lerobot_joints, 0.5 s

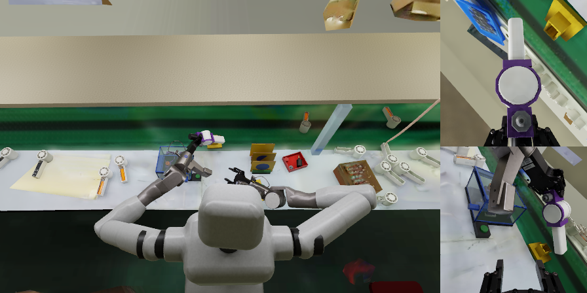R joints 79 61 -128 -126 28 0 -29, 361 -25 149, 60 74 -30, 75 -39 53, 47. L joints -26 50 47 -115 76 13 -34, 541 127 204, 91 -31 -29, -3 64 -77, 30. Camera -139 25 1234, 52 -1 -85, -1 -100 0
{"right_j1.pos": 79.5, "right_j2.pos": 60.8, "right_j3.pos": -128.1, "right_j4.pos": -126.4, "right_j5.pos": 28.4, "right_j6.pos": 0.4, "right_j7.pos": -29.4, "right_grip.pos": 67, "left_j1.pos": -25.9, "left_j2.pos": 50.1, "left_j3.pos": 47.2, "left_j4.pos": -115.3, "left_j5.pos": 75.7, "left_j6.pos": 12.5, "left_j7.pos": -33.8, "left_grip.pos": 43}

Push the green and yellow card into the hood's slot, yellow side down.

{"right_j1.pos": 79.5, "right_j2.pos": 60.8, "right_j3.pos": -128.1, "right_j4.pos": -126.4, "right_j5.pos": 28.4, "right_j6.pos": 0.4, "right_j7.pos": -29.4, "right_grip.pos": 67, "left_j1.pos": -43.3, "left_j2.pos": 38.3, "left_j3.pos": 55.2, "left_j4.pos": -108.8, "left_j5.pos": 83.5, "left_j6.pos": -3.7, "left_j7.pos": -56.5, "left_grip.pos": 0}
